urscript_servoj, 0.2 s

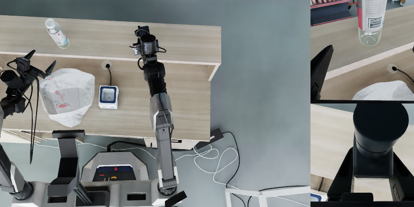R joints 11 119 -135 30 -3 -3, 591 -250 383, 84 14 -52, 16 -99 0, 36. L joints -10 104 -63 -47 -18 5, 531 198 349, 87 -48 -13, -49 -87 0, 105. Camera -12 -284 1489, 27 -1 -96, -3 -100 0
servoj([0.1849, 2.0836, -2.3521, 0.5183, -0.0528, -0.0594]) # right
rq_move(168) # right
servoj([-0.1774, 1.8214, -1.1083, -0.8277, -0.3185, 0.0932]) # left
rq_move(3) # left

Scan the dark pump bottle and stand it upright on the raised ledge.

servoj([0.1652, 2.0696, -2.1656, 0.3715, -0.0464, -0.0645]) # right
rq_move(255) # right
rq_move(0) # left
